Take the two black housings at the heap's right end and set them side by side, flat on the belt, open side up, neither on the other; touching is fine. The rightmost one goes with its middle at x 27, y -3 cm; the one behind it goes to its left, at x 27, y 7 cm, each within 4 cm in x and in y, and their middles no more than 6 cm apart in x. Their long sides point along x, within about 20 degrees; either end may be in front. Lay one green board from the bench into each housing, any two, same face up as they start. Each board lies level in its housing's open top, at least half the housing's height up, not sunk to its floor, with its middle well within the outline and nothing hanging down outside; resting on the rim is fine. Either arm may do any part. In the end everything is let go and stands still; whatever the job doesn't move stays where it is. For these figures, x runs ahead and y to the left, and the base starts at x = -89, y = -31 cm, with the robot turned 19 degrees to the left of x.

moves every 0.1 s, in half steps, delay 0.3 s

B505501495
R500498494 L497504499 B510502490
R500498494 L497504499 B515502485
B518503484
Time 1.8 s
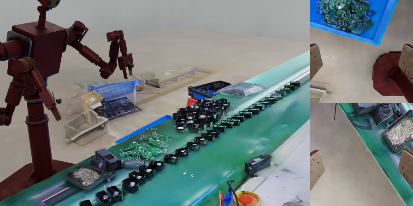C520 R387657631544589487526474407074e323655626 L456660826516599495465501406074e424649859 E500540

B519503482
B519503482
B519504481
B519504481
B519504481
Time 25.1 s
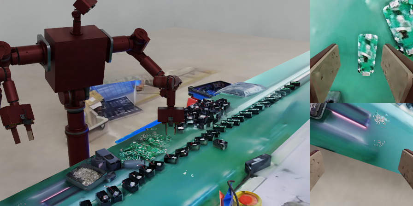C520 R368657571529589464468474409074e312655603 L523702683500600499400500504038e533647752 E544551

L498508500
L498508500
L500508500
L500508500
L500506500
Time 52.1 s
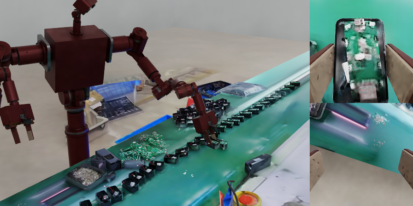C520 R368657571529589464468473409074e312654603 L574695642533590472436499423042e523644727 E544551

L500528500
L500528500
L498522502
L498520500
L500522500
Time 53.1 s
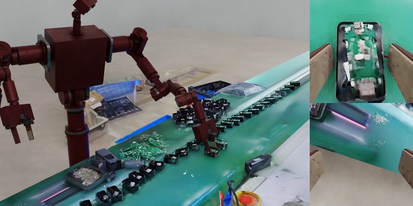C520 R368657571529589464468473409074e312654603 L575705642533590472437499423054e521646727 E544551

hold
L500474500
L500444500
L487424517
L477412534
L469422546
L464434553
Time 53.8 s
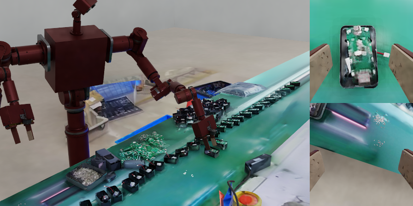C520 R368657571529589464468473409074e312654603 L573695643533590472436499423054e522646729 E544551

L479466533
L496494509
hold
hold
hold
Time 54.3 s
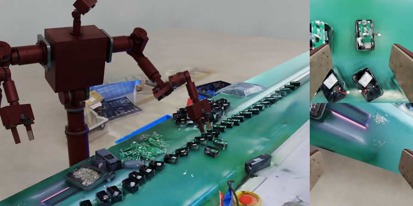C520 R368657571529589464468473409074e312654603 L567682652533590472436499423054e525647734 E544551

hold
hold
hold
hold
hold
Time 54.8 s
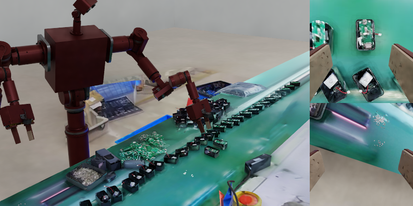C520 R368657571529589464468473409074e312654603 L567682652533590472436499423054e525647734 E544551

hold
hold
hold
hold
hold
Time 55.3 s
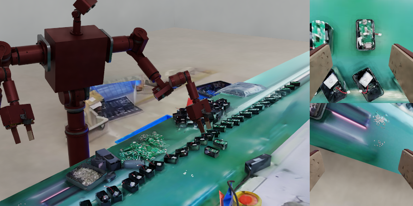C520 R368657571529589464468473409074e312654603 L567682652533590472436499423054e525647734 E544551

done
